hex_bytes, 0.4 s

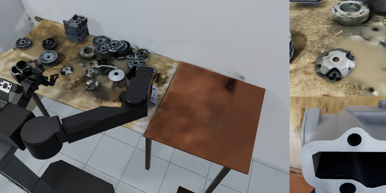R 6 1086 793, 0 100 0, 17 0 98, 28. L -577 1068 979, 38 33 87, 91 3 -41, 99. Camera 1189, 0 80 60, 100 0 0

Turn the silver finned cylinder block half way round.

76680B7FB7F2803447FFF800800800800800800026
